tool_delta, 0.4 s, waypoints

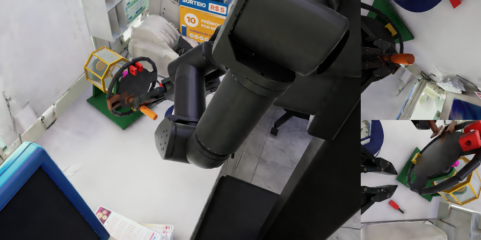R -49 772 777, -69 72 11, 15 0 99, 26. L -133 701 646, -87 49 -1, -43 -77 -48, 14. Camera 847, 0 77 64, 100 0 0

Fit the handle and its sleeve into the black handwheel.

R500500500500500500499 L489499511500500499486
